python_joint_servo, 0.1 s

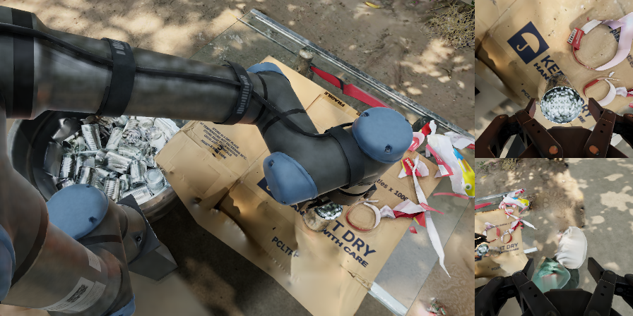R joints -71 -53 -111 -77 82 15, 370 -359 427, 49 3 -87, 2 -100 -2, 88. L joints -104 -98 -117 -56 90 -80, 437 60 101, 1 0 -100, 91 -41 1, 88. Camera 162 -4 755, 24 38 -89, 82 -57 -1
right.servo_j([-1.246, -0.920, -1.945, -1.342, 1.439, 0.262])
right.gripper.move(0.088)
left.servo_j([-1.816, -1.707, -2.034, -0.971, 1.572, -1.398])
left.gripper.move(0.088)

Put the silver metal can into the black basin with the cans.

left.servo_j([-1.816, -1.736, -2.054, -0.923, 1.573, -1.398])
left.gripper.move(0.084)
